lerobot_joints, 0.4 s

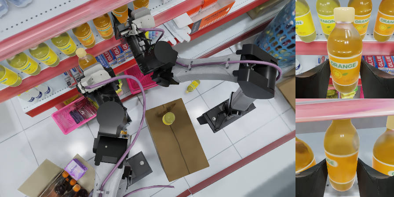R joints 46 105 67 65 45 -15, 440 -4 754, 95 -5 32, -2 -100 -8, 44. L joints -37 55 43 13 -37 1, 326 152 738, 100 0 1, 0 -100 -1, 45. Camera 78 109 1229, 18 -11 -98, -50 -87 0
{"right_j1.pos": 45.7, "right_j2.pos": 104.7, "right_j3.pos": 66.7, "right_j4.pos": 64.8, "right_j5.pos": 45.1, "right_j6.pos": -14.5, "right_grip.pos": 51, "left_j1.pos": -36.9, "left_j2.pos": 55.2, "left_j3.pos": 43.2, "left_j4.pos": 12.6, "left_j5.pos": -36.9, "left_j6.pos": 1.0, "left_grip.pos": 52}

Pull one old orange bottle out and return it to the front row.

{"right_j1.pos": 44.1, "right_j2.pos": 105.6, "right_j3.pos": 64.7, "right_j4.pos": 65.6, "right_j5.pos": 41.2, "right_j6.pos": -17.7, "right_grip.pos": 0, "left_j1.pos": -36.9, "left_j2.pos": 55.2, "left_j3.pos": 43.2, "left_j4.pos": 12.6, "left_j5.pos": -36.9, "left_j6.pos": 1.0, "left_grip.pos": 0}
